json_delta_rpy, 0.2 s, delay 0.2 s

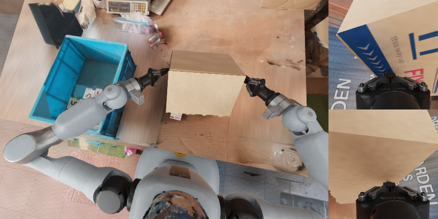R 559 -224 330, 70 64 -31, 42 -3 91, 0. L 546 110 340, 70 -64 -33, -42 1 -91, 0. Camera 149 17 1059, 26 11 -96, 16 -98 -7

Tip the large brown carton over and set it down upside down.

{"right": {"position": {"x": 42.5, "y": 2.7, "z": -6.8}, "rotation": {"roll": -0.3, "pitch": -7.5, "yaw": -1.8}}, "left": {"position": {"x": 42.8, "y": -2.6, "z": -9.4}, "rotation": {"roll": -0.1, "pitch": -7.4, "yaw": 2.1}}}
